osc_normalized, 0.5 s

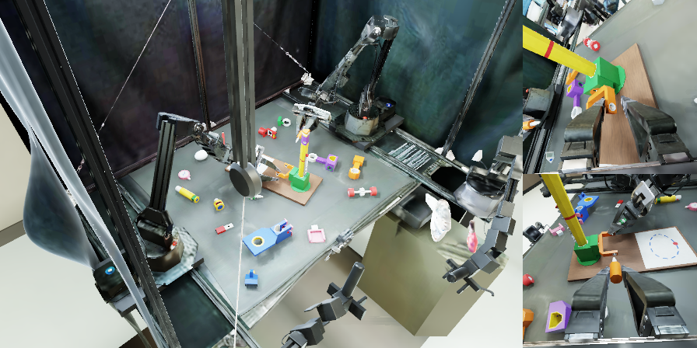R 57 -172 124, -29 89 -35, 96 26 -13, 14. L 4 -6 58, -73 -59 -35, -21 67 -71, 21. Camera -682 661 1017, 54 -46 -71, -66 -75 0

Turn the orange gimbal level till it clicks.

[0.000, 0.000, 0.000, 0.000, 0.000, 0.000, 1.00, 0.000, 0.005, 0.001, 0.000, 0.000, 0.000, 0.32]
